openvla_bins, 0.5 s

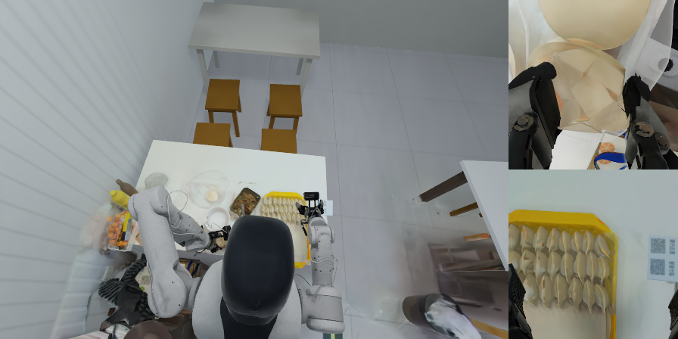R 280 171 1208, -2 -46 89, 100 -3 0, 120. L -191 393 1241, 32 35 88, 24 87 -43, 47. Camera 1364, 2 -46 -89

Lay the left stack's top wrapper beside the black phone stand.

128 128 128 128 128 128 255 128 128 127 126 128 128 89
